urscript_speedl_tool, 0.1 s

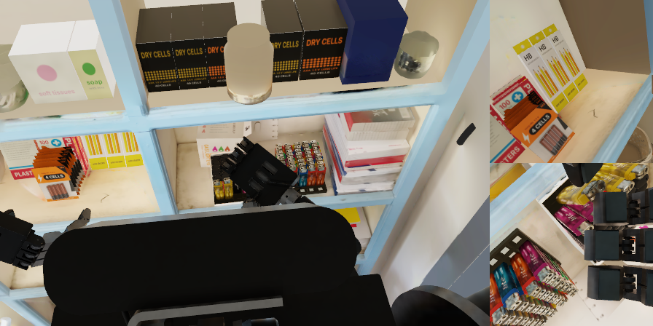R -9 849 607, 16 89 42, 17 39 -90, 10, tips -110 -71 126, -92 -90 117, -65 -103 118, -43 -122 111. L -507 799 497, -6 35 93, 100 -1 7, 114, tips -112 41 144, -161 174 130, -136 196 129, -109 216 121. Camera 950, -2 78 63, 100 2 0

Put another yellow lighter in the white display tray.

speedl(in_tool([-0.094, -0.012, 0.004, -0.02, 0.07, 0.05]), a=5) # right
rq_move(234) # right
set_thumb([0.000, 0.000, 0.000]) # right
set_index([0.000, 0.000, 0.000]) # right
set_middle([0.000, 0.000, 0.000]) # right
set_ring([0.000, 0.000, 0.000]) # right
speedl(in_tool([0.000, 0.000, 0.000, 0.00, 0.00, 0.00]), a=5) # left
rq_move(0) # left
set_thumb([0.000, 0.000, 0.000]) # left
set_index([0.000, 0.000, 0.000]) # left
set_middle([0.000, 0.000, 0.000]) # left
set_ring([0.000, 0.000, 0.000]) # left
